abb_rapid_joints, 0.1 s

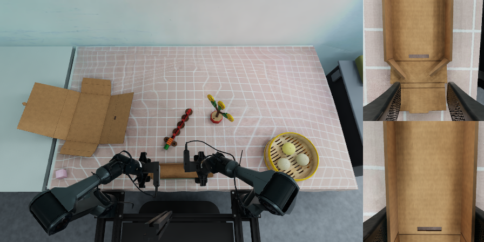R joints 48 88 -32 22 28 -60, 135 -86 13, -1 26 -97, 100 3 0, 69. L joints -42 74 -28 -22 37 65, 126 123 43, -2 -27 -96, -100 0 2, 46. Camera 6 -21 1016, 35 0 -94, 0 -100 0
T_ROB_R: MoveAbsJ [48.3,88.2,-31.9,21.8,27.8,-60.4], vmax, fine, tool0;
T_ROB_R: g_MoveTo 68.8;
T_ROB_L: MoveAbsJ [-41.5,74.5,-27.8,-22.0,36.7,65.1], vmax, fine, tool0;
T_ROB_L: g_MoveTo 45.8;

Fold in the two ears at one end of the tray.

T_ROB_R: g_MoveTo 64.1;
T_ROB_L: MoveAbsJ [-40.6,72.7,-28.9,-21.8,38.3,65.5], vmax, fine, tool0;
T_ROB_L: g_MoveTo 46.0;
